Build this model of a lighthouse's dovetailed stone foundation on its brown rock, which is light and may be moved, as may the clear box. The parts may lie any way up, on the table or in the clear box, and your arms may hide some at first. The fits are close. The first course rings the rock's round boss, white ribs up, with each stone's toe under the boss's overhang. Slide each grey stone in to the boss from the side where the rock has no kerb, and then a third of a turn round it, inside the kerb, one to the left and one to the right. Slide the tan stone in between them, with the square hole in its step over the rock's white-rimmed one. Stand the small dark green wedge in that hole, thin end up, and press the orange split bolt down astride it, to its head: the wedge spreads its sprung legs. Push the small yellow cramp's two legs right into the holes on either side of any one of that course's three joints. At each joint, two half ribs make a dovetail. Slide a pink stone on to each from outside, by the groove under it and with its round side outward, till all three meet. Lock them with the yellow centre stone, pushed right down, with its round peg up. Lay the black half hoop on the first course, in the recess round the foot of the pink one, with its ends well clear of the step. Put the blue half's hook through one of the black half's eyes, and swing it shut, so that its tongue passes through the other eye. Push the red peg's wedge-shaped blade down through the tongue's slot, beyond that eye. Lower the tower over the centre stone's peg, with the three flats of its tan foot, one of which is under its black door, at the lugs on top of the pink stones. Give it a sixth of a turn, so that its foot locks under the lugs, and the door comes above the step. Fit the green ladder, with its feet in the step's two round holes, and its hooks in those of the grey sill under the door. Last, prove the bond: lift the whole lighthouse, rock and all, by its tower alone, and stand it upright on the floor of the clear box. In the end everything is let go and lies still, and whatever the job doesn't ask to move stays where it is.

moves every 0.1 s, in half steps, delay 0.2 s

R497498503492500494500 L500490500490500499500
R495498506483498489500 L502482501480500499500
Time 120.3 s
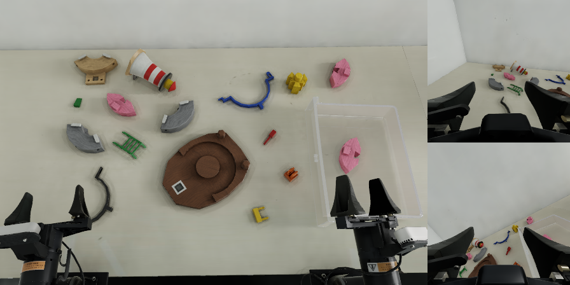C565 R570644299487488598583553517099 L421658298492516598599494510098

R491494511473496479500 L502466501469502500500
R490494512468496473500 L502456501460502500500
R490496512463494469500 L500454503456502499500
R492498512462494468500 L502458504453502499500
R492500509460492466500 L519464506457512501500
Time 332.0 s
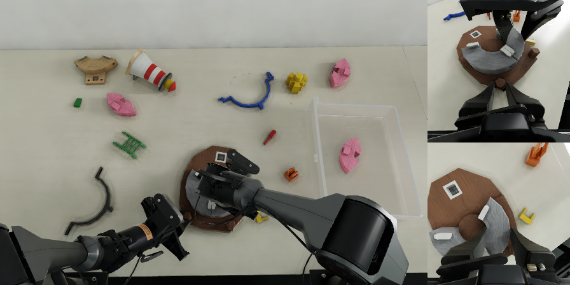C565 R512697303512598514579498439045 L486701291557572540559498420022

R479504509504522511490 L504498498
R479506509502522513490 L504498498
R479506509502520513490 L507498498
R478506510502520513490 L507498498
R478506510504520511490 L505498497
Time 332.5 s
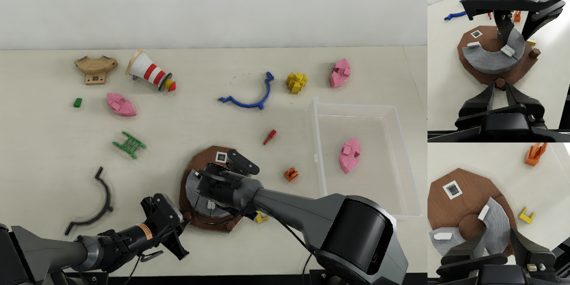C565 R512697302513598514579498439045 L485701291557572541560498420021

R478506507504526511490 L505498497
R476506506502532513490 L507498498
R476506506502530513490 L507498498
R477506509504528514490 L507498498
R478506510504526514490 L508498497
R477506512505524512490 L510500495
R477506512504522511490 L510498495
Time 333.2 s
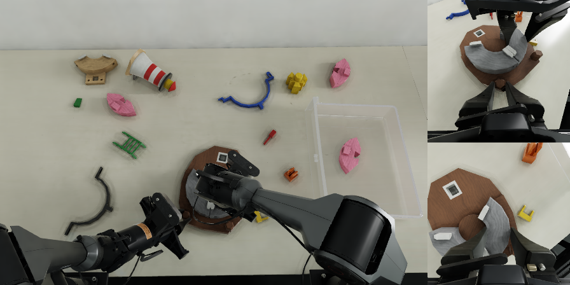C565 R512697302514598513576498435045 L485701292556572541561498421021

R478506513504522511490 L510498495502506501490
R478506513504520514490 L511498493502506501490
R478506513504520514490 L511500493502506501490
R478506513504520514490 L511500493502506501490
R478506513504520514490 L511498493502508501490
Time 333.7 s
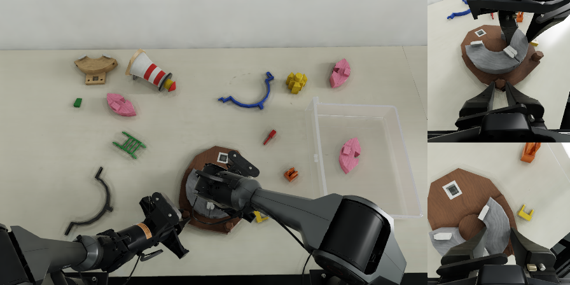C565 R512697302514598513576498435045 L485701292556572542562497422021

R478506513505518512490 L511498493502508501490
R478506513505518512490 L512498492502508501490
R478506513505518512490 L512498492502508501490
R481506516505516512490 L511498491502508501490
R483504517505512512490 L512498489502506501490
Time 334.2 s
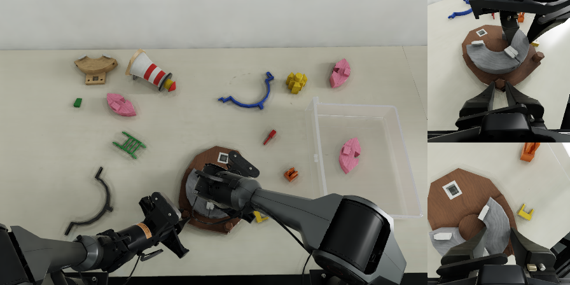C565 R512697301514598513575498434045 L485701292556572542563497422021

R484504518505508512490 L512500489502502501490
R486504520504502511490 L513500488502498501490
R489506522504494511490 L512500486502494501490
R491506523504488511490 L512500486502492501490
R493504523504484511490 L510500488502490501490
R499504523503480508490 L510500488502488501490
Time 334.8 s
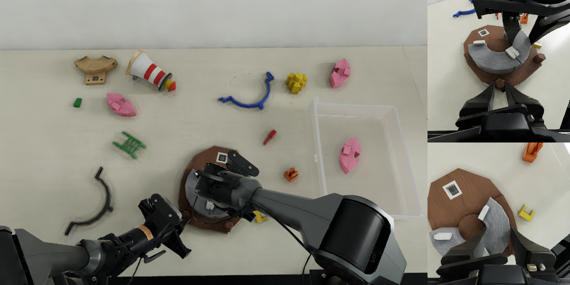C565 R511698302512598513578498437045 L485701292552571546569497427020

R500504521503478508490 L509500487500488503490
R503502521503476505490 L508500488500486503490
R504502520503474505490 L505502491500488503490
R506502521503474503490 L504502493500488503490
R508502518503478503490 L502502494500492503490
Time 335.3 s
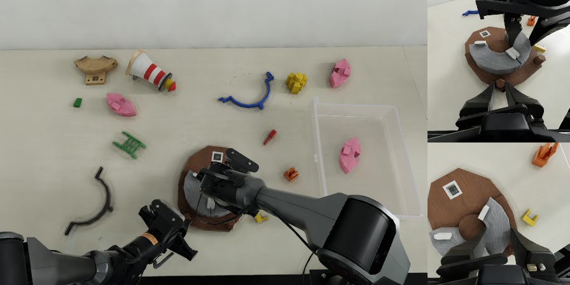C565 R511698304508599514584501446045 L486701291546571553577497436020

R508502515503482500490 L501502496
R509502511503486500490 L501504496
R511502509501488498490 L501504496
R511502509501490498490 L501504496
R511502509501490498490 L501504496
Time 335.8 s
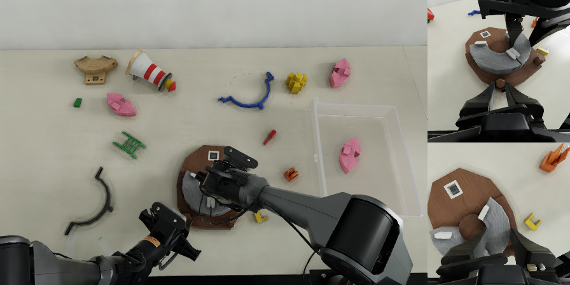C565 R511698305505599515587503451045 L486700291544571555580497440020

R510502506501492498490 L501504496
R509502505 L501504496
R507502504 L501504496
R506502502 L501504496
R506500502 L501504496
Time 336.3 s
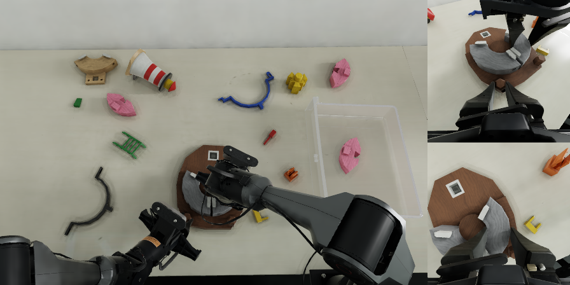C565 R511698306504599515589504455045 L486700291544571556580497440020

R506500502 L501504496
R504500501 L501504496
R504500501 L501502496
R504500501 L498502496
L500502494
R500502497498504499490 L500502497
R498502493498508499490 L500502497
R495502493500512500490 L498502496
R495502490500516500490 L500502497
R495502490498518499490 L500502497
R493502489498518499490 L501502496
R494502492498514499490 L500502494
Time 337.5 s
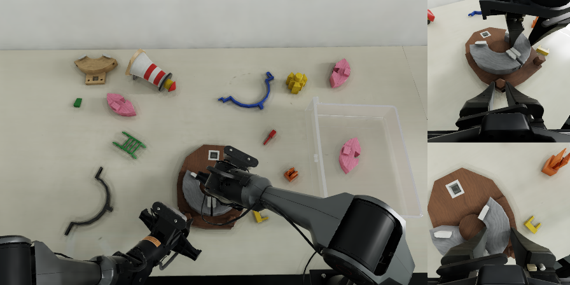C565 R511698305505599516588504452045 L486700291543571556580498440020

R495502493498512499490 L500502494
R495502493499508502490 L498502496
R494502495499508502490 L500502497
R494502495499508502490 L500502497
R494502495499508502490 L500502497
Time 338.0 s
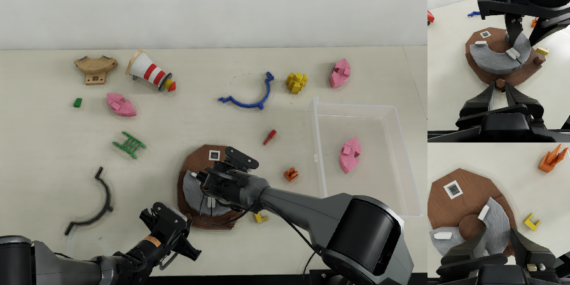C565 R511698305506599516586503449045 L486700291544571556580499439020

R495502496499508502490
R494502498
R496502499
R496502499
hold
hold
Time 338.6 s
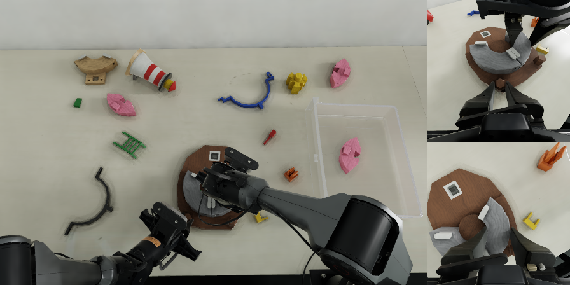C565 R511698304507599515586502449045 L486701291543571555579499439020

R500500500
R503500500
R501500498500506500490
R503500497500508500490
R501500496500510500490
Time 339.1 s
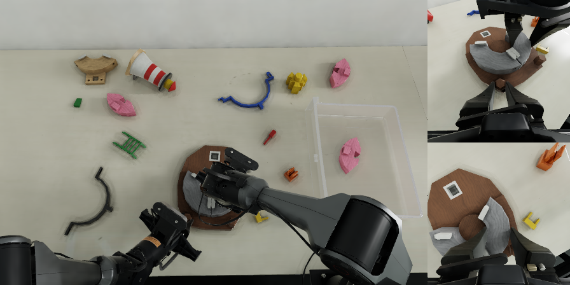C565 R511698304507599515585502448045 L486701291543571555579499439020

R500500497500512500490
R500500497500510500490
R498500499499508502490
hold
hold
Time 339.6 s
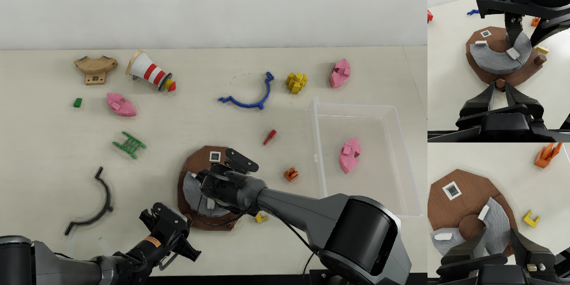C565 R511698304508599515584502445045 L486701291543571555579499439020

hold
R501500498
R503500497
R501500496502506501490
R501500496500508500490
R503500497500506500490
hold
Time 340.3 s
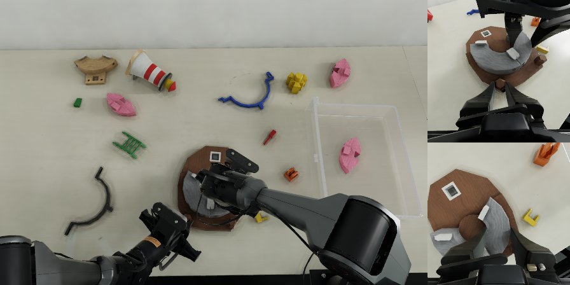C565 R511698303508599514581502441045 L486701291543571555579499439020

hold
R503500503501490498490
R503500503500490497490
R503500503500490497490
R504500501501492498490
R503500503501492498490
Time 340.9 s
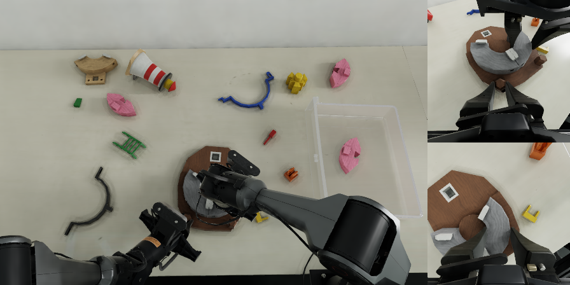C565 R511698303508599514578503438045 L486701291543571555579498439020

R503500503501492498490
R505500504501490498490
R506500505501490498490
R506500505500490500490
R506500505500488500490
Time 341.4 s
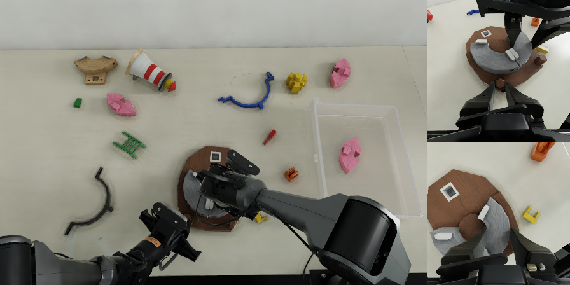C565 R511698303507599514580502440045 L486701291543571555579498439020

R506500505501490498490
R505500504501494498490
R505500504
R505500504
R505500504
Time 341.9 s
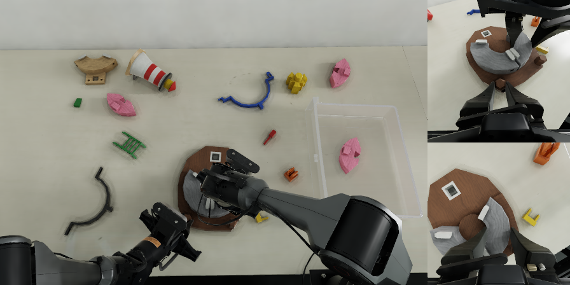C565 R511698303507599514583502444045 L486701291543571555580498439020

R503500503
hold
hold
hold
R502500501500500500514 L500500500500498500521
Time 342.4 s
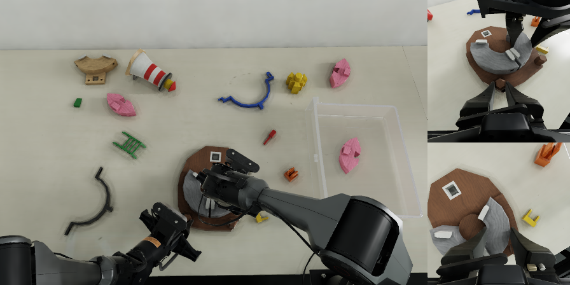C565 R511698303507599514584502445045 L486701291543571555580498439020

R502500501500502500512 L500500500500498500521
R500498503500502500507 L494504500499498502513
R497494503 L477520496494496508500
R497494503 L475522495492496506500
R496494505 L477522493492496506500
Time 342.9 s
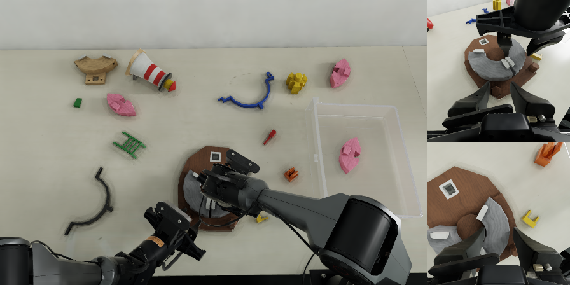C565 R512699303507599514584501446056 L490698291547567557578497438039

R496494505 L481520494493498505500
R495494503 L488514495495498503500
R496496502 L494508498
L496506499
L497504500
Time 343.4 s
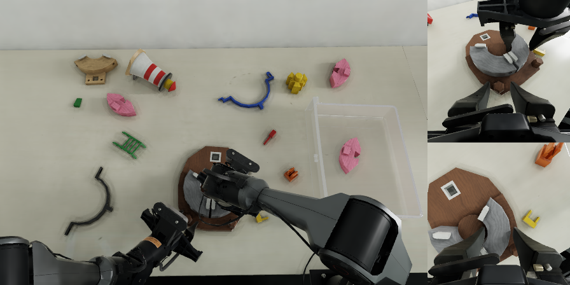C565 R511699304507599514584502446056 L488700290545570555579497438039

L497504500
hold
hold
hold
hold
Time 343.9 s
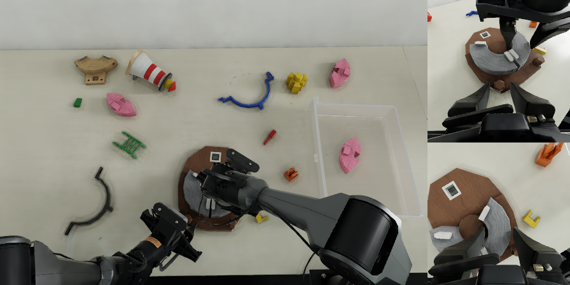C565 R511699304507599514584502445056 L487700290545571555579498439039

L494486492
L486474483
L482462474
L482456472
L488442492505496494500
L494428513510492485500
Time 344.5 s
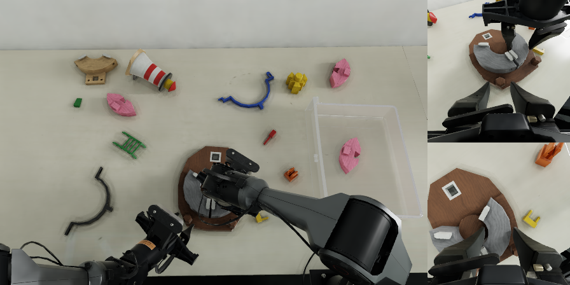C565 R511699304507599514584502445056 L484696288544570556580498439039

L500432521511490483500
L502424528515488479500
L500414537518486476500
L500410540518486476500
R498488496 L495408540519484474500
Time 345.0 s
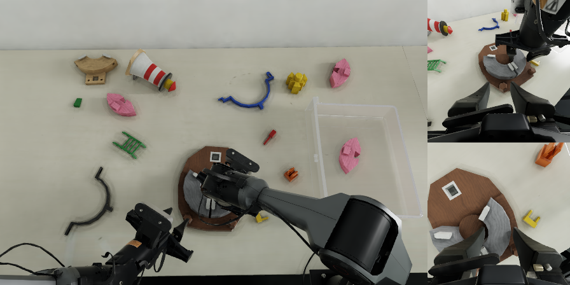C565 R511699304507599515584502445056 L483684291547562563583494445039

R497476495 L487406539518482473500
R497468492 L480404538518480473500
R498470490500496500500 L473402538516480475500
R499474492502490501500 L467404535516478475500
R502478491500488503500 L464404533516478475500
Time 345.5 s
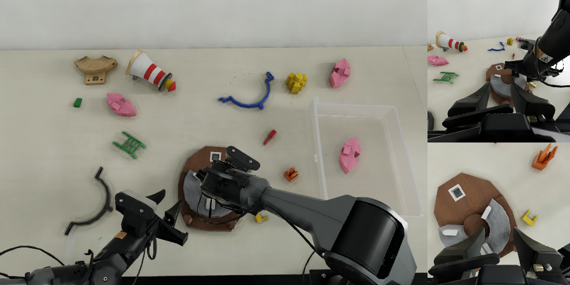C565 R511694304506599516583503445056 L479667299547547575588485454039

R501486493499490502500 L475430523513484482500
R506494492502484501500 L472430521513486482507
R512498492503478503500 L466424521511484481507
R511498493505472504500 L458412525512482476500
R504500498505478504500 L467430520510486482500
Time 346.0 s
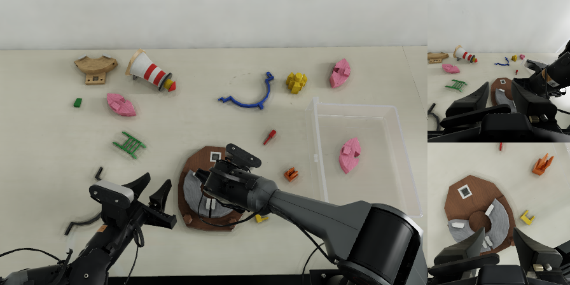C565 R512690303503598517587506451056 L473654304543535583590477463046

R503500500506476505500 L476426519511488481511
R505500497508474506500 L480416520513488479511
R508502497508470506500 L478402523515488476505
R504502498506476505500 L482422518513490482500
R504504498507476504495 L497424521513496485509
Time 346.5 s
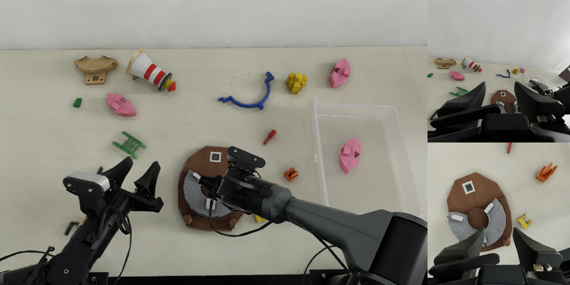C565 R513689302496598521593511466056 L468640308538524589590467471056

R507504498507474504495 L515416526515500486509
R508504497509470505500 L527404531519504484505
R504502498506476505500 L527424521515506489500
R504504498507476504500 L536436526514508493508
R505504497509474505500 L542436534512508495507
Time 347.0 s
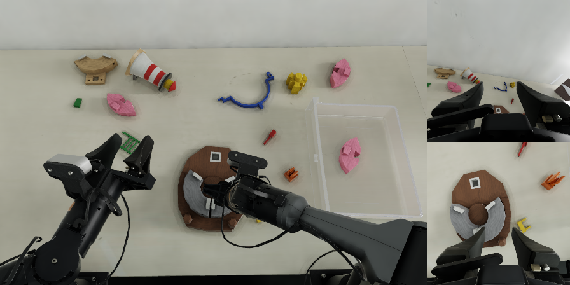C565 R514688301488596524597516484052 L468624314537511592587461470067

R507504495510470506500 L549428542514510496500
R505504497509476505500 L541440529511510496500
R504504498509476505500 L543450536510510501507
R505504497509474505500 L546456547509510502507
R505506494510472503500 L552450560510512503500
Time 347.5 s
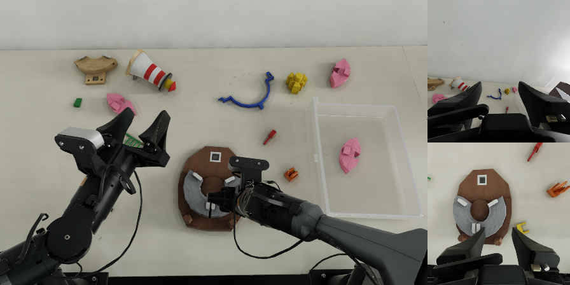C565 R515688300482595526598520499052 L475616321541507591585462465075

R504506495509478502500 L542458544509512502500
R502504494510478503495 L538470548503510505500
R502504491512474505495 L533480560501510508500
R502506488512470505500 L537484574501510511500
R501506490509476505500 L528486553502510510500
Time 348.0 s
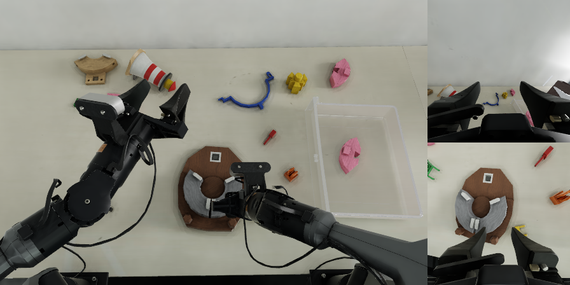C565 R517689299475592529597521514048 L483612333545507589585465460079

R501504490509476505500 L520496554499508510500
R502504488512474505500 L513502561497506510500
R503506487512472505500 L510508574495506512500
R502506491509478505500 L509504555497506510500
R501506490510476503500 L500510552495506509500
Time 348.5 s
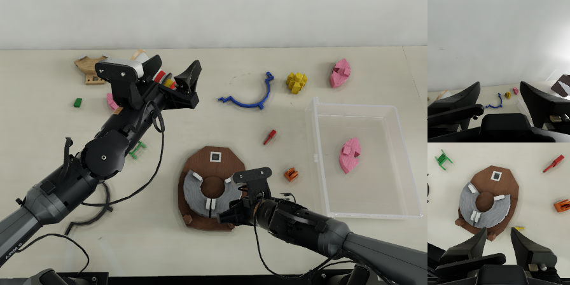C565 R518689297468590530592523532048 L487615348547514587586471458079

R500504487512476505500 L493516557494504510500
R501506483512474508500 L488524569491502513500
R500504487509478505500 L493516549494502510500
R499504489512478505500 L487518546492502509500
R499504486512478505500 L478520550491500511500
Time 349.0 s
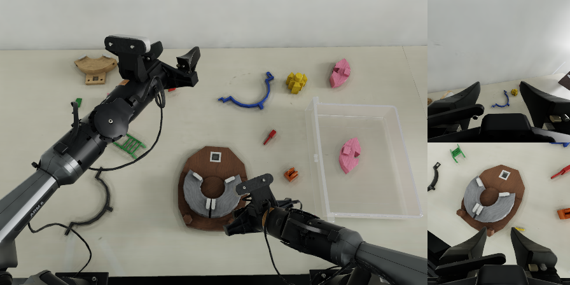C565 R519690294460587530584521549048 L485624361547525585588474459079

R501506483513474506500 L472528560490498512500
R499506486512478505500 L478520544492498509500
R499504486513478506500 L476522540492498509500
R500504484512480508500 L469524542489498509500
R501504480515474507500 L460532550488496511500
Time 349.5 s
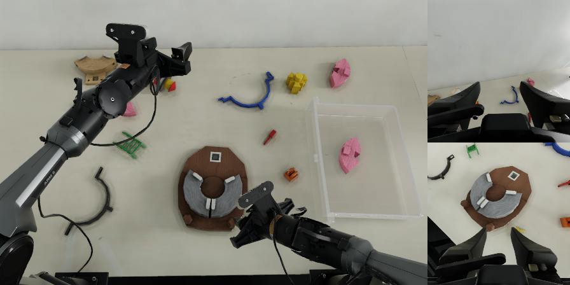C565 R519690292455584531577519561048 L480632370544535583590477462079

R499504486512480505500 L468522538491496508500
R499504486513478506500 L466522534491496508500
R499504483516476506500 L460526537491496508500
R501504480519474506500 L451532542489494509500
R500502484515480505500 L461522533494496508500
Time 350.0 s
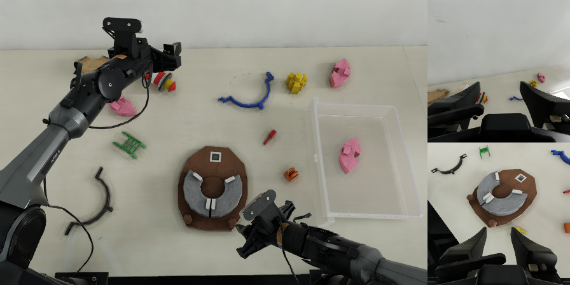C565 R520691289448580531567516572048 L472641379538546580592480467079

R499502486515482505500 L460522529492496509500
R499502486516482506500 L456524530491496508500
R500504484518480507500 L446530535488494508500
R498502487513484506500 L457522526492494506500
R495502493512488505500 L456524523492494506500
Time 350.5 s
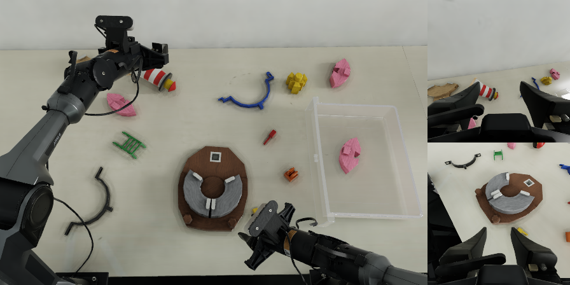C565 R521692286442576530555509583048 L462651386532556576595483473079

R495504496510492503500 L451526524491494508500
R497508497512492502500 L441532529488492508500
R498508499509494502500 L452522522492494506500
R498506499504496501500 L450524518492492506500
R498504499 L448526518491492508500
